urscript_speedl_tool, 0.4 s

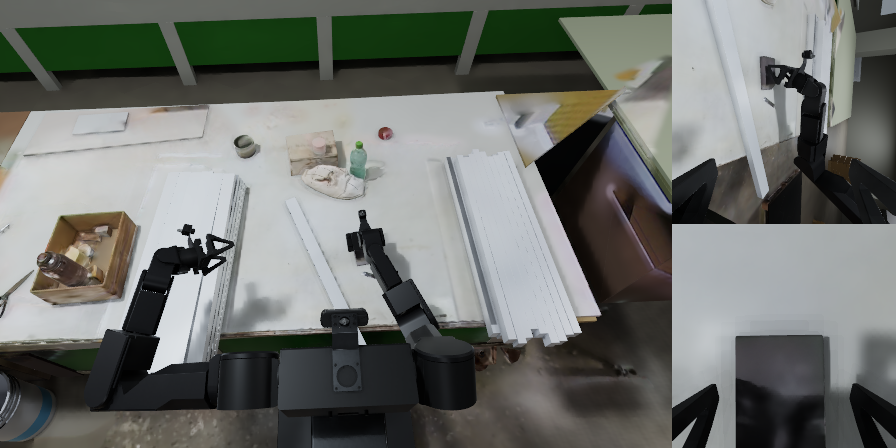R 83 1228 726, -8 88 46, 98 0 18, 90. L -338 962 533, 79 45 42, 47 -88 6, 89. Camera 1273, -1 84 55, 100 2 0

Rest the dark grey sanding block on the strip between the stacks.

speedl(in_tool([-0.018, 0.005, 0.029, -0.01, -0.02, 0.00]), a=5) # right
rq_move(40) # right
speedl(in_tool([0.000, 0.000, 0.000, 0.00, 0.00, 0.00]), a=5) # left
rq_move(26) # left
